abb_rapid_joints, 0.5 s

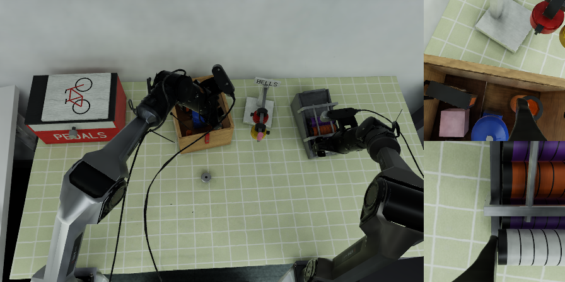R joints -22 104 -60 16 38 -42, 357 -405 63, 27 5 -96, 13 -99 -1, 84. L joints -36 131 -124 -20 60 41, 435 -76 149, 19 -49 -85, -93 -36 0, 36. Camera -1 -7 909, 41 -6 -91, -5 -100 4
T_ROB_R: MoveAbsJ [-22.4,103.9,-60.4,16.2,37.7,-41.7], vmax, fine, tool0;
T_ROB_R: g_MoveTo 83.9;
T_ROB_L: MoveAbsJ [-35.7,131.4,-124.2,-20.0,60.4,40.5], vmax, fine, tool0;
T_ROB_L: g_MoveTo 35.6;

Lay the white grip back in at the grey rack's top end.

T_ROB_R: MoveAbsJ [-23.2,100.7,-60.7,14.8,40.8,-40.8], vmax, fine, tool0;
T_ROB_R: g_MoveTo 69.8;
T_ROB_L: g_MoveTo 34.7;
